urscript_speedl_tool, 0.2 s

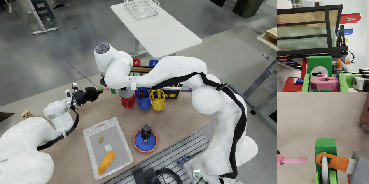R -166 761 607, -3 99 16, 98 0 19, 7. L -243 794 607, 85 -2 52, 0 -100 -4, 32. Camera 943, 0 80 60, 100 0 0

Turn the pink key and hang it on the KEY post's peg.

speedl(in_tool([-0.002, 0.000, 0.003, 0.00, 0.00, 0.00]), a=5) # right
rq_move(254) # right
speedl(in_tool([0.007, 0.000, -0.021, 0.00, 0.00, 0.00]), a=5) # left
rq_move(255) # left
